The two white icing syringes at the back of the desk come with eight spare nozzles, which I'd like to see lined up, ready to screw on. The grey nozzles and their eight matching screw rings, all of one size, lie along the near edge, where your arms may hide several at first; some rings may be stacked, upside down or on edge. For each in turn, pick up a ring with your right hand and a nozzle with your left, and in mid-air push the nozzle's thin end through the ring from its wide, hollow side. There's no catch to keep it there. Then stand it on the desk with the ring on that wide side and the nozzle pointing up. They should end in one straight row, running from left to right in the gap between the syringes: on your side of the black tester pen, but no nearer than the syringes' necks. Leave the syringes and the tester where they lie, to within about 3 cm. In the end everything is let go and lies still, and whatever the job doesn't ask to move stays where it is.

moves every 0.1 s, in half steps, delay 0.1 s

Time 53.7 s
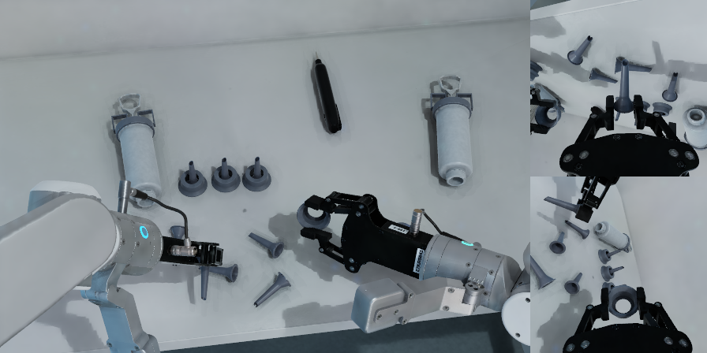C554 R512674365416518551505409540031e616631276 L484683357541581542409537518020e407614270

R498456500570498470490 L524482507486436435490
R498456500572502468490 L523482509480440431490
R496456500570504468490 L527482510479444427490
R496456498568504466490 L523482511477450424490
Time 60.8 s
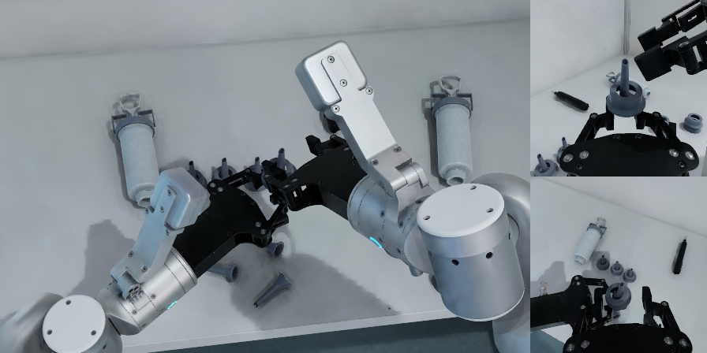C554 R505644364456552573585497553045e586653275 L506658368573491567568500426020e418651255

R486526527496504504500e524470526
R489518519e542462529
R505506516
R500498506
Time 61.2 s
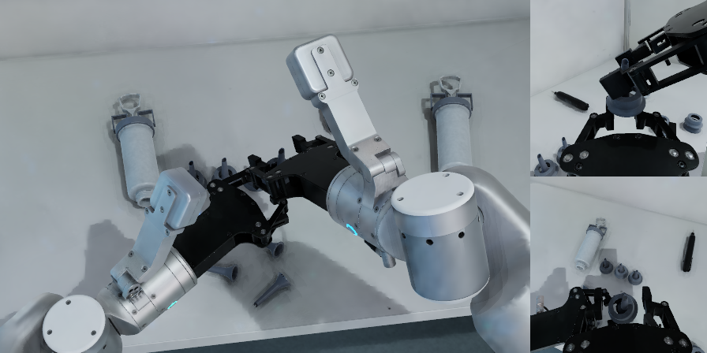C554 R502649367456553572586500552045e587650278 L506658368573491567568500426020e418651255

R502496504
R502496502
R502496502
R502496502
R502496502
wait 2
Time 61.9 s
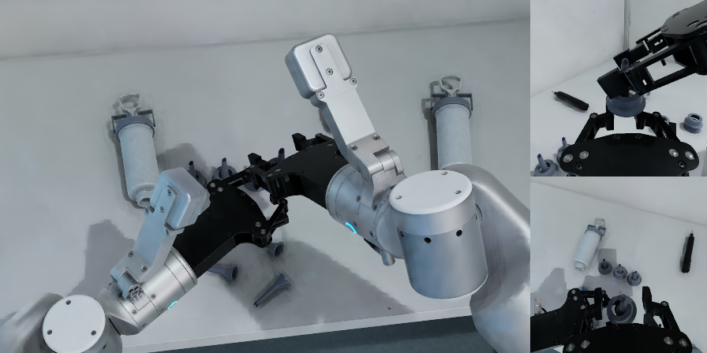C554 R503648368457553573586500552045e587650278 L506658368573491567568500426020e418651255

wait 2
R500500500500500500460
R500500500500500500460
R500500500500500500467
R500500500500500500487
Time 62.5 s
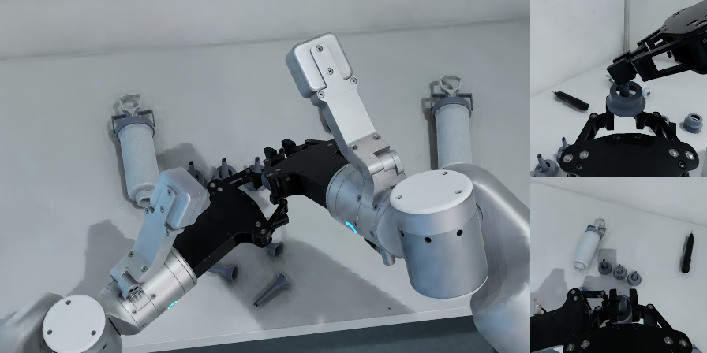C554 R502648368456553573586500552006e587650278 L506658368573491567568500426020e418651255

hold
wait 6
L500500500500500500514
L500500500500500500509
L500500500500500500506
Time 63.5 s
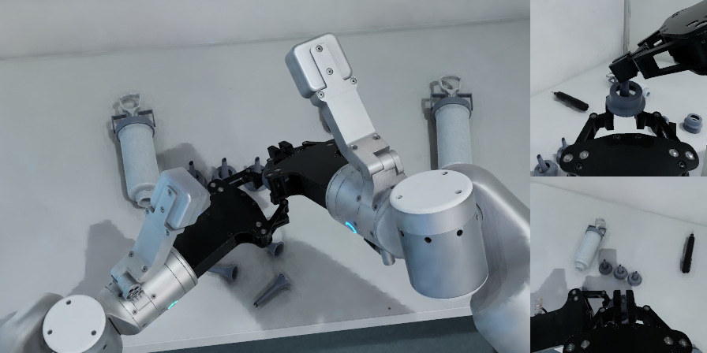C554 R503648368457553573586500552006e587650278 L506658368573491567568500426025e418651255

hold
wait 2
R498498500 L500504500
L500506500
R498494500 L500518498
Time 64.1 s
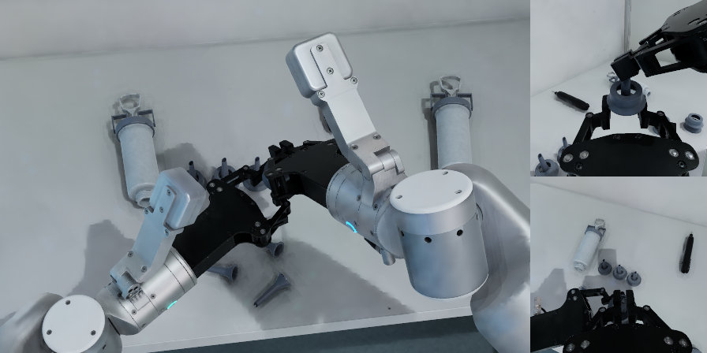C554 R503648368457553573586499551006e587649278 L505658368573491568568500427028e418651255

R498490500e519478515 L500528494
R500498506e525470518 L483538483
R509506519502504498496 L468538472
R508542539 L449540479503496516500
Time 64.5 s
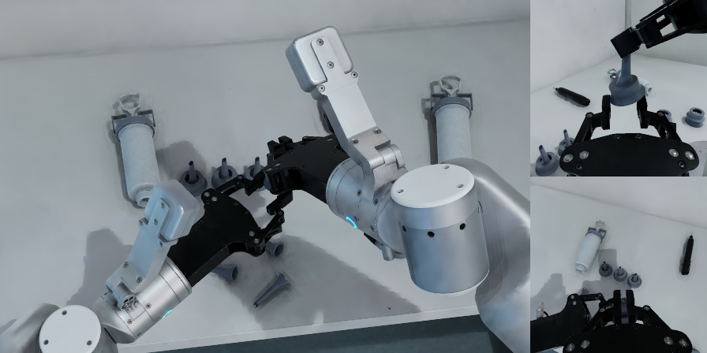C554 R503648369457553573586500551006e590646281 L502664366573491568568500427028e417651253

R508568559500506500496e507486510 L440538490508494531500
R517594577498510498496 L450532505516494557500
R517602585498510498496 L461530514521494577500
R515604585498510498496 L473512516527500586500
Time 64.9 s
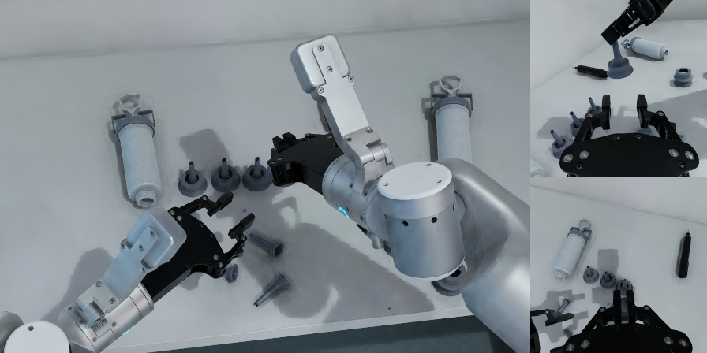C554 R505664384460552575588500547006e589644283 L491671367569511571565534432028e410645251

R513602581500510498496 L477512513524506590500
R510592561500508500496 L479508513520514591500
R509584543 L479508511518522591500
R505564522 L479506515516530589500
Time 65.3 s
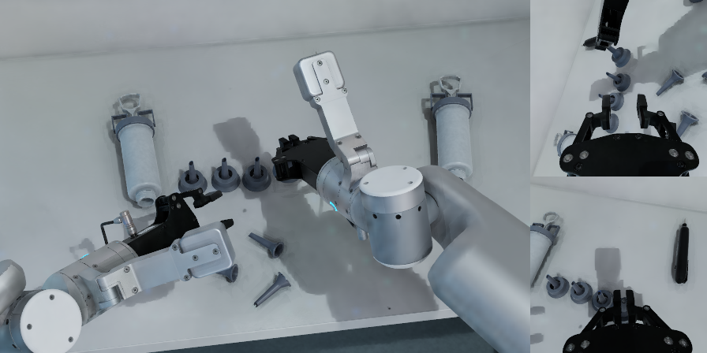C554 R506680396463552577590501543006e583643285 L487675369559540570528571436028e406635256

R503548508 L479508515513534587500
R500528500 L479508517507540585500
R500522496 L481508515503546582500
R498512498 L481506519501552578500e544452565
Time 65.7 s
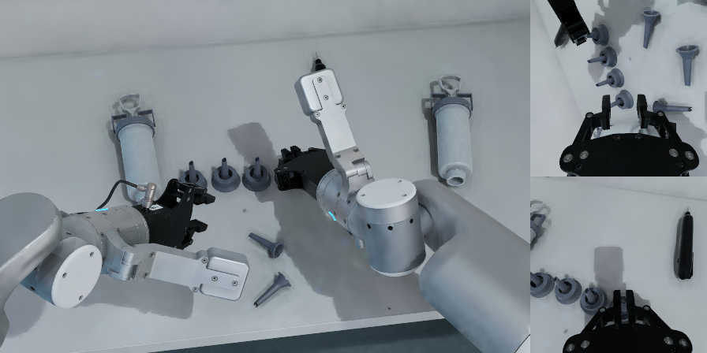C554 R507688398464552577591500542006e580643285 L482679370542568559464573442028e408624267

R498508498 L481510517495558576500e556454566
R498504498 L481512517489562571500
R498504498 L481508519486564569500
R498504498 L481508519482564561500
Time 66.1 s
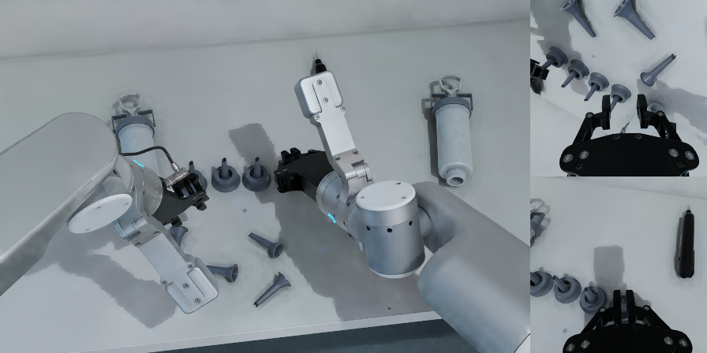C554 R507688398464552577591500542006e580644285 L476683373519591538409530472028e421613281

R498504498 L483508517479564553500
L487506513484546537500
L495502510489530523500
L498504504493516512500
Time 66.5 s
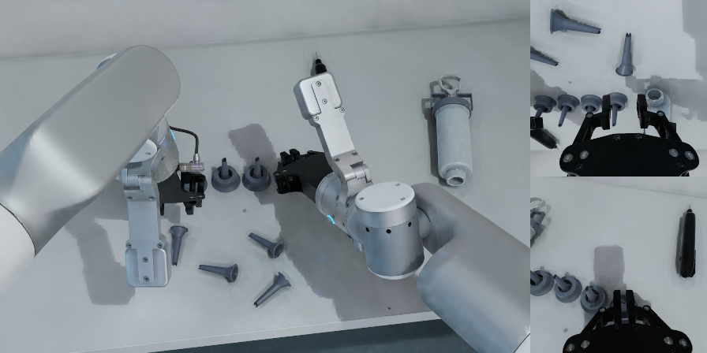C554 R507689398464552577591500542006e580644285 L472685375503598522400502505028e437608289

L502500504498504504500
hold
hold
hold
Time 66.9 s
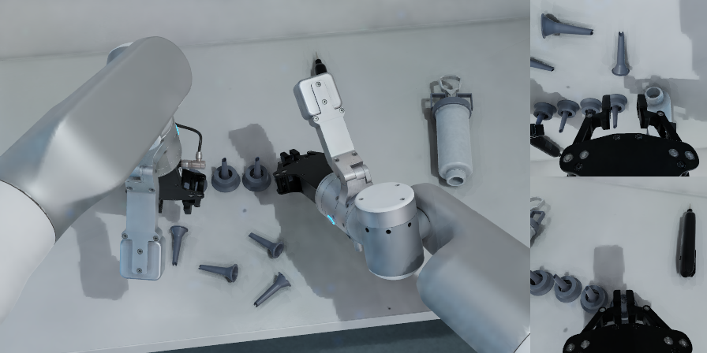C554 R507689398464552577591500542006e579644285 L472684375502598521400500507028e440607290

hold
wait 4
R500500500500500500539 L500500500500500500506
R500498498500500500539 L500500500500500500506
R507490488500500500531
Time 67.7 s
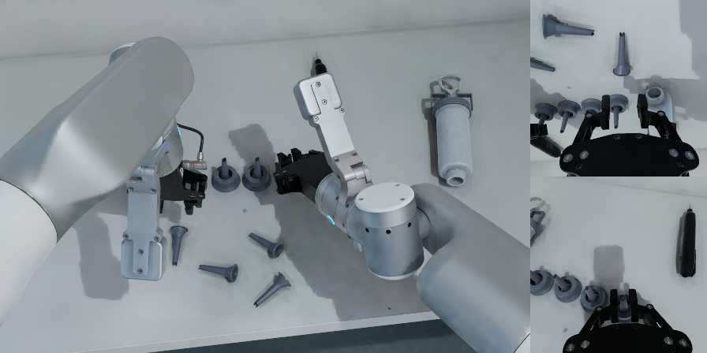C554 R507689398464552577591500542032e581644284 L473684375502598521400500507032e441607291

R511480479500500500511
R537474460500502500500
R552470441500504500500 Le500484502
R575478429500506500500 Le500480502
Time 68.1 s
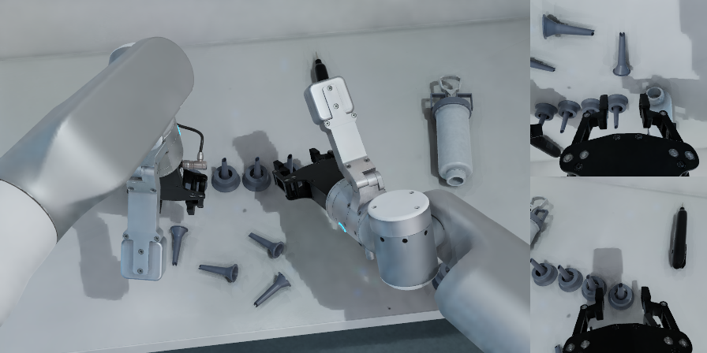C554 R514684390466553578592500540043e590646279 L473685375502598520400501507033e441607291

R583482419500504500500 L496498502
R593488416498506500500
R593486416500506500500
R587486419500506500500 L498504498
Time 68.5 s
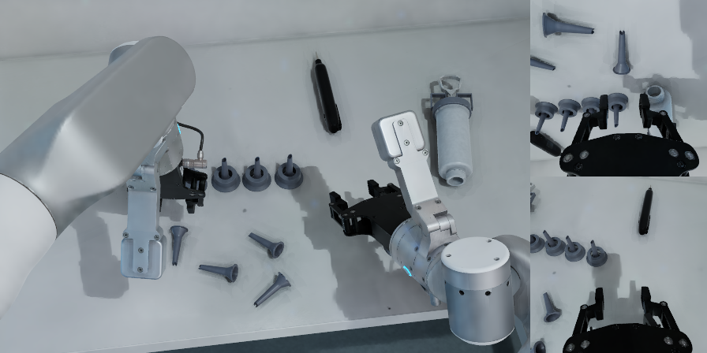C554 R531681374469553579593500536043e608649267 L472684375501598521400500507033e441605291

R585488425500506500500
R562490446 Le502482502
R542494463e533494458 Le502480502
R517494481e511502477 L496496502
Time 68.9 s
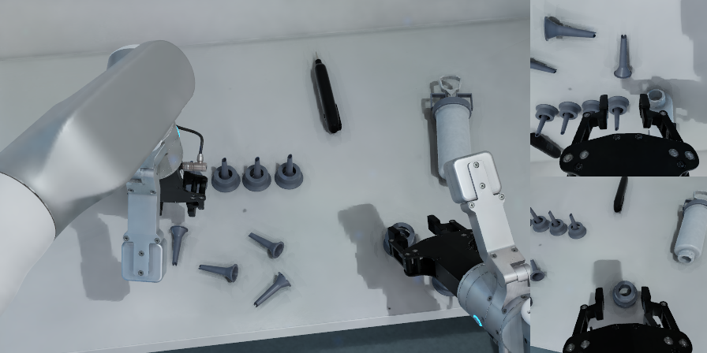C554 R544680363472553580594500534043e620647257 L472685375502598521400501507033e441604291

R506498492
hold
hold
hold
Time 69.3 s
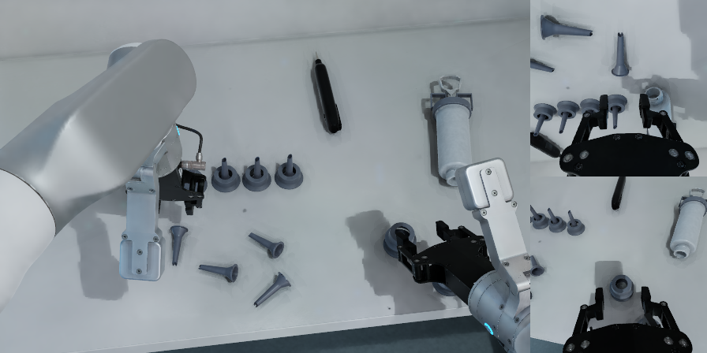C554 R545680362471553580594500534043e621648254 L472685375501598521400500507033e441603291

hold
hold
hold
hold
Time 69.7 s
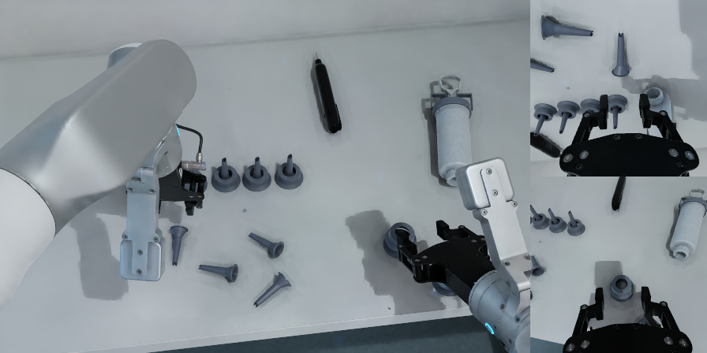C554 R545679362471553580594500534043e621648254 L472685375502598521400500507033e441603291

R498508508500502500500 L502510500
R495516516 L502522498
R488532529 L498542496
R486540539 L498556494
R488544535 L498554496
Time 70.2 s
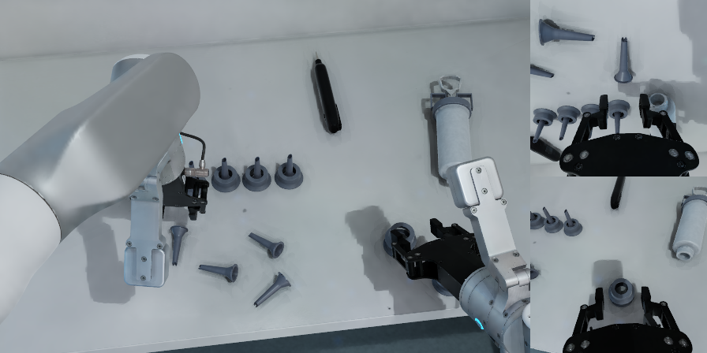C554 R544684366472553580594500533043e618649256 L473689375502598521400501507033e442605291

R490540529 L498548498
R495526518 L498534500
R497514510 L498522498
R500504506 L498510498e506494502
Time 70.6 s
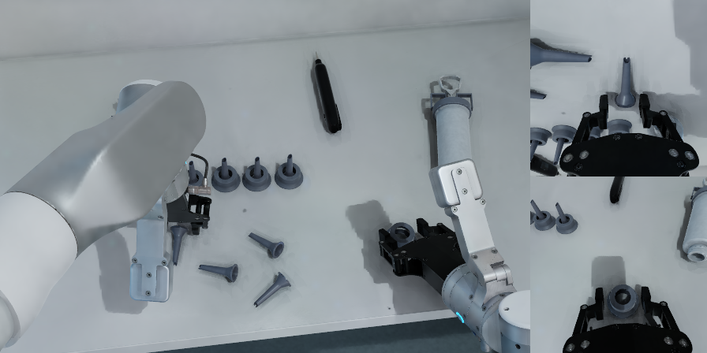C554 R542691370472553580594500533043e614651258 L473696375502598521400501507033e444609291

R498500504 L496506498e504492502
R498498502 L494500502
hold
hold
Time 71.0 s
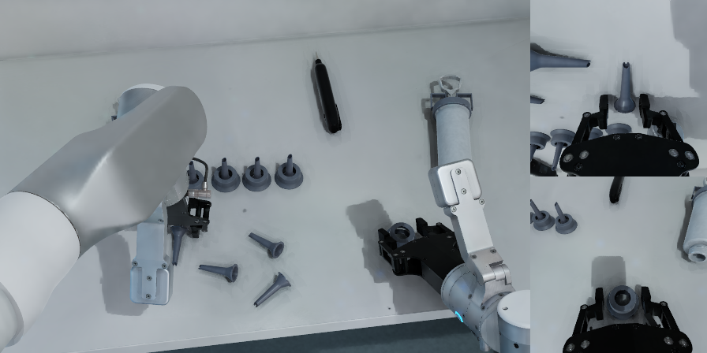C554 R542691370472553580594500533043e614651259 L473697375502598521400500507033e445608292

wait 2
R500500502500500500478 L498502500500500502466
R500500502500500500478 L500502500500500502466
R500500500500500500485 L500500500500500500477
R500500500500500500490 L500500498500500500481
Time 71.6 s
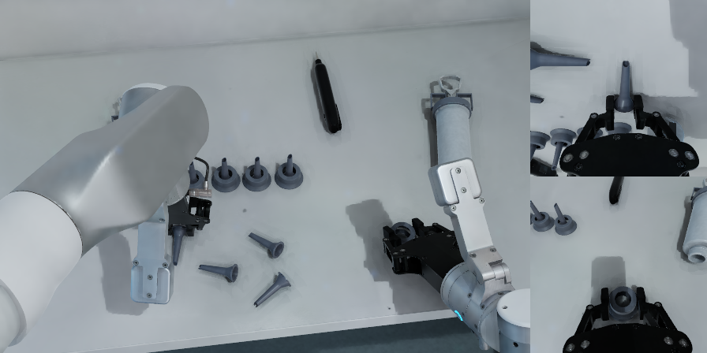C554 R542691371472553580594500533031e614651259 L473697375501598521400500507020e445608292

R500500500500500500490 L498500500500500500481
R500500500500500500490 L498500500500500500481
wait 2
R500494500 L500492500
R498486500 L500486500
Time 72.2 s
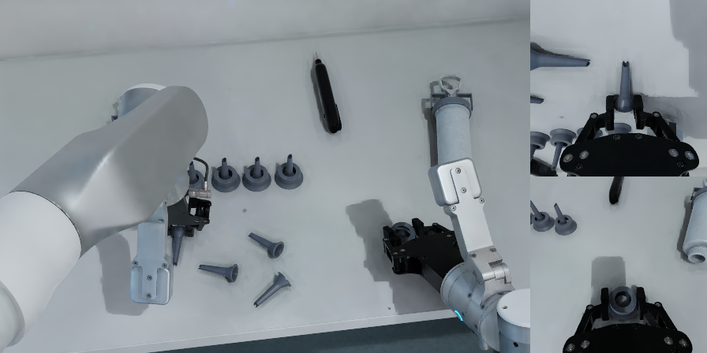C554 R542691371472553580594500533031e614651259 L473698375501598521400500507020e444608291

R492468498 L508472501507486490490
R488454499500498500490 L516462501513472483490
R476446498500496500490 L522464497516454465490
R470444498502496500490 L532470494521442453490
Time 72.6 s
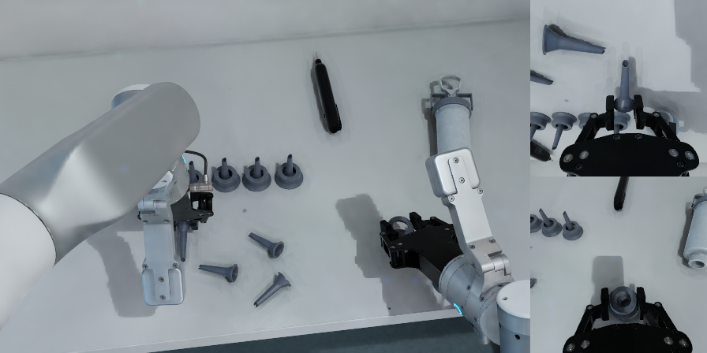C554 R540685370472554579594500534031e614651260 L476693375507596528401509493020e437606289

R460444495502494502490 L533476488517436445490
R460448495500494500490 L539482482512436437490
R460446495500494500490 L539482484508438430490
R460444495502492500490 L537484484504442430490
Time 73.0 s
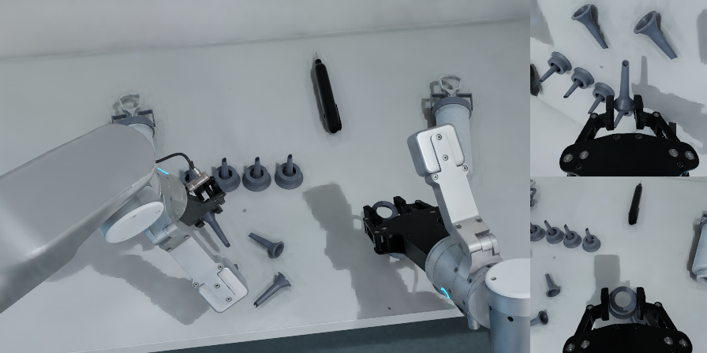C554 R533676369469554578593500537031e611650264 L484687374527584547426550454020e420611281

R460446495502494500490 L535484486499446426490
R460448495502494502490 L537484486497450422490
R458446495502494502490 L535486486491454421490
R464446496500494500490 L537488484487460419490
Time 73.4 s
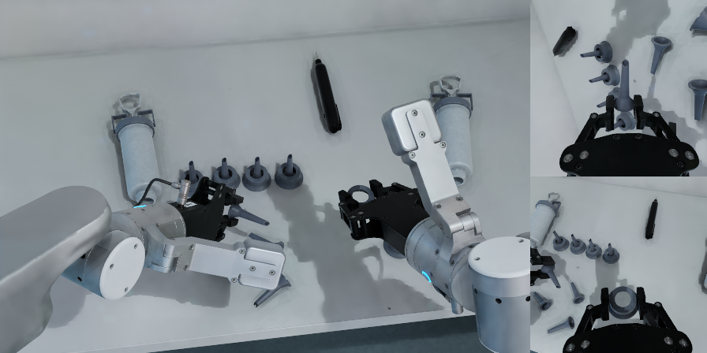C554 R525666368465554577591500541031e607649268 L492682373547563562484575436020e412622271

R460444493500494500490 L537486486483466415490
R460446495502494500490 L535488486481472415490
R456454497502494502490 L535486488477478414490
R456462497502494500490 L537488488473482412490e528576462
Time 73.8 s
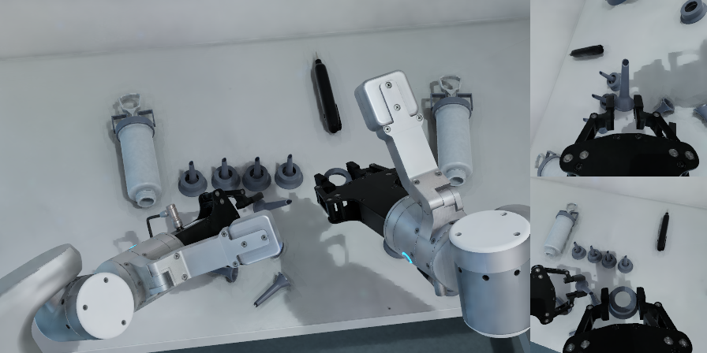C554 R517657367462554576590500545031e602649273 L500677370563536568542558430020e411636263

R456480501 L537488490473490416490e538574468
R454496503 L535490490473496420490
R462504504e481490519 L524492494480500443490
R474504502e491486515 L518498495486500463490
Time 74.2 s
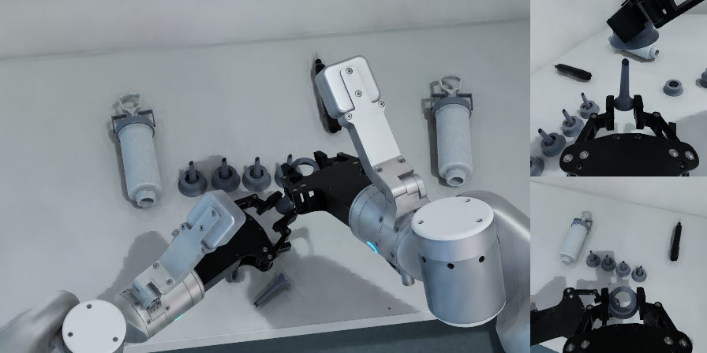C554 R507653367460553575588500547031e595648277 L508674368573507568567508427020e418648257

R492502503 L508498499493500482490
L504500500496500494490
hold
hold
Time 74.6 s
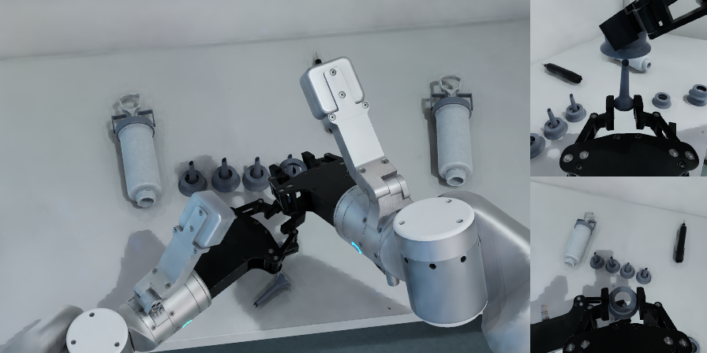C554 R506654367461553575589499546031e595647278 L509674368573503568568501427020e420651257

hold
R500504502 L502496500
R502508502 L502496500
R502516502 L500486500
R504524502 L500476500
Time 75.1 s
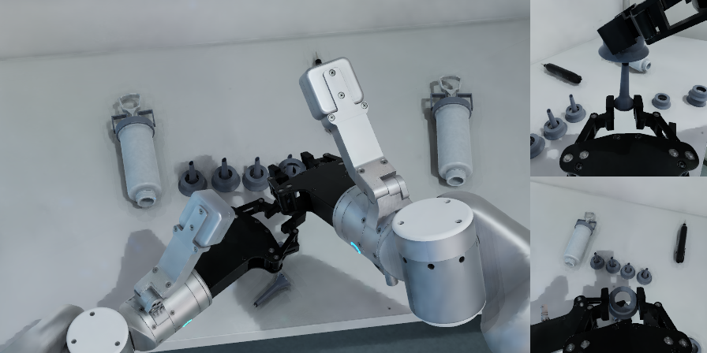C554 R506654367461553575589500547031e595647278 L509673368574503568568500426020e420651257

R504530500 L498468502
R504528498 L496466504
R502520498 L496474504
R502512498 L496484502
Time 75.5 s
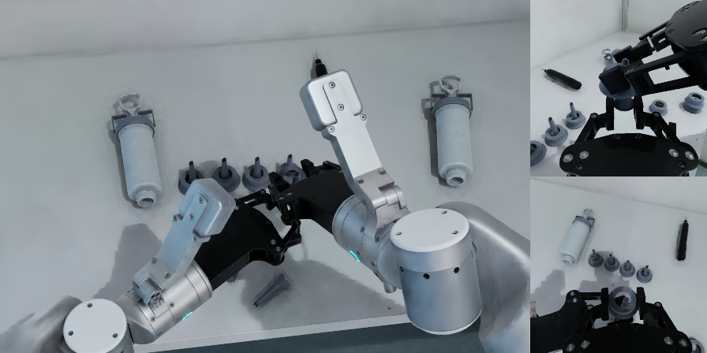C554 R506658368461553575589500547031e596647277 L509668368574503568568500426020e419650257

R502506500 L498492502
R502506500 L496496502
R502506500 L496498502
R502504500 L498498502
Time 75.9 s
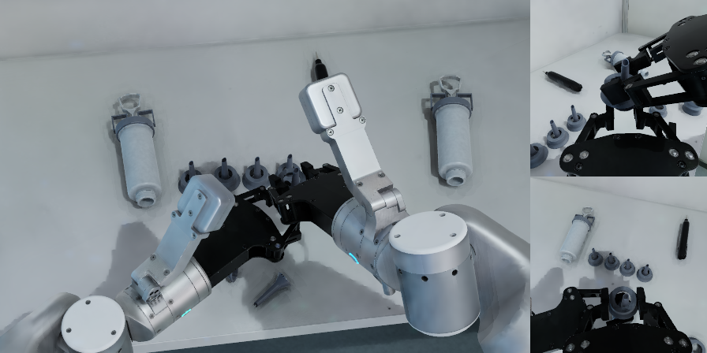C554 R506659368461553575589500546031e596648277 L509667368574503568568500426020e418649257

hold
hold
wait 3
R500500500500500500514
R500500500500500500510
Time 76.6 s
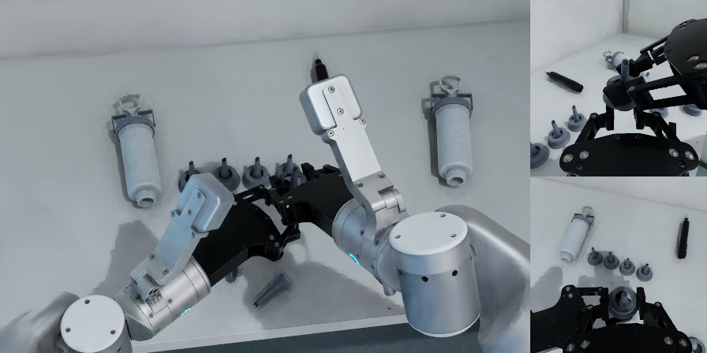C554 R506659368461553575589500546032e596648277 L509667368573503568568500427020e418649257

R500500500500500500506
hold
hold
hold
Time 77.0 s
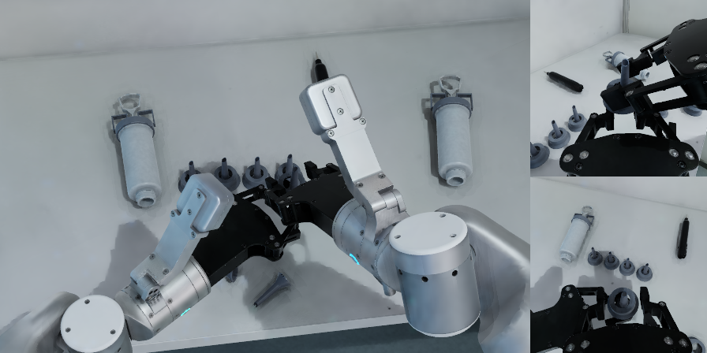C554 R507659368461553575589500546040e596647277 L509667368573503568568500427020e418649257

R500496500
R500490502
R500484504
R498478506
R498484504
R498492502
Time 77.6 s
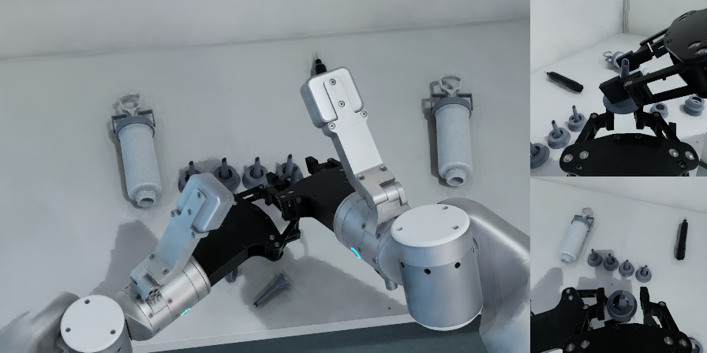C554 R507658368461553575589500546040e595647278 L509667368573503568568500427020e418649257

hold
R498496500
R498496500
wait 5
R500500500500500502461
R500500500500500502461
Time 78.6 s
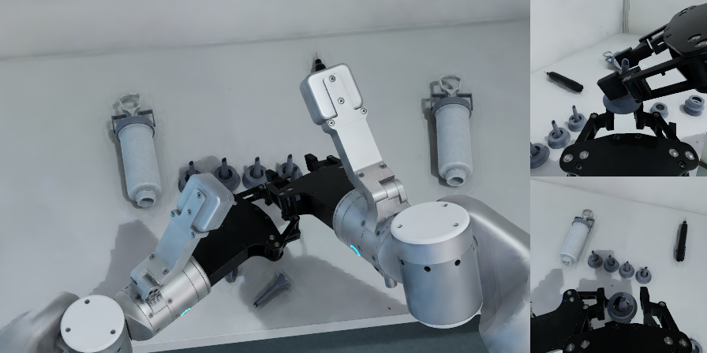C554 R506657368461553575589500546034e595647278 L509667368573503568568500427020e418649257

R500500500500500502473
R502502500500500500493
hold
hold
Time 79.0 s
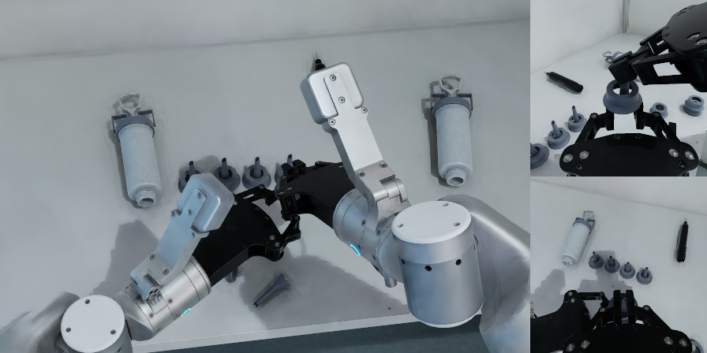C554 R506657368460553575588500547006e595647278 L509667368573503568568500427020e418649257

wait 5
L498500500500500500514
L498500500500500500509
L498500500500500500506
R496498498
R496498498
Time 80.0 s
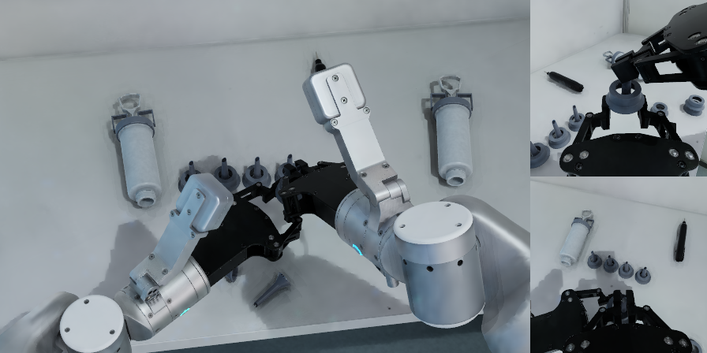C554 R507657368461553575589500546006e596647278 L509667368573503568568500427028e418649257

R496500498
R498498500 L502502500
R498496500 L502504500
R500496502 L502514498
R502494506 L500524498
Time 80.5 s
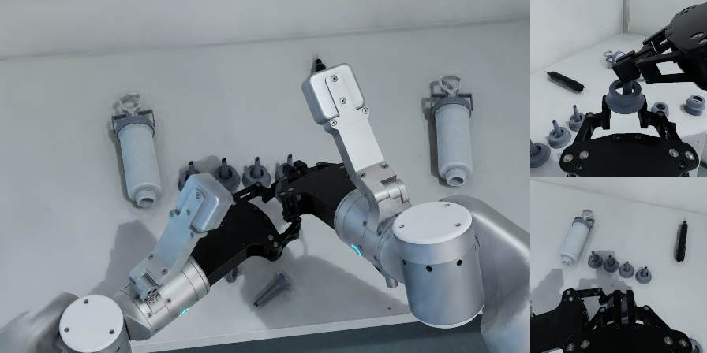C554 R507657368461553575589500546006e595647278 L509667368573503568568500427028e418649257

R510512531500502500496 L489532487
R521532555 L477532477500500504500
R533560580500506500496 L468528468497500522500
R542576595500508498496 L464522466494500536500
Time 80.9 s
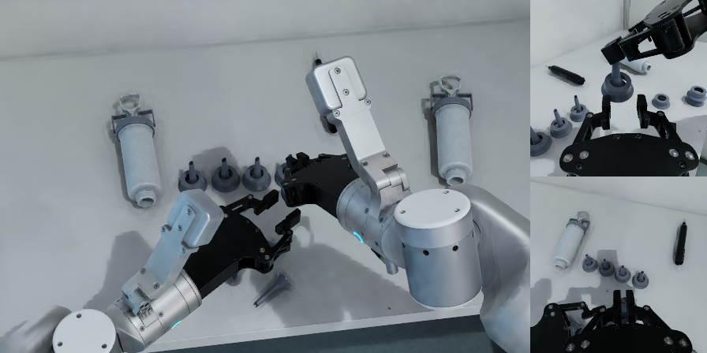C554 R508661375460553575589501546006e595645279 L506672365573506568568502427028e416649255

R542584597500508498496 L467514478492504558500
R538582595 L473514488489508575500
R530576572 L480504497489516581500
R525568552500504498496 L484504497487524583500
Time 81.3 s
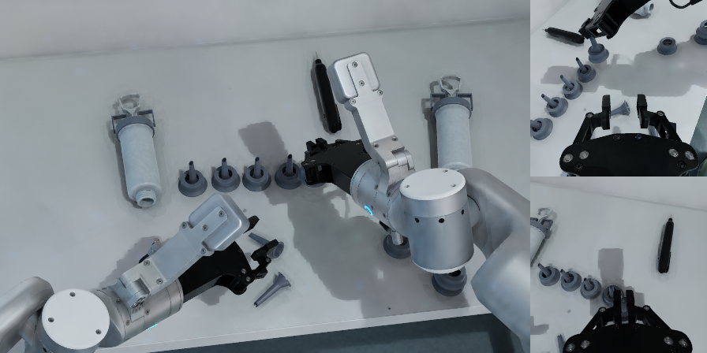C554 R516680395463553577590500543006e591643283 L498679360562549561555527421028e409636259

R510554525 L486502501483534579500
R505542508 L490500503479540575500
R502526502 L484504507474544570500
R502520500 L488506505470548566500
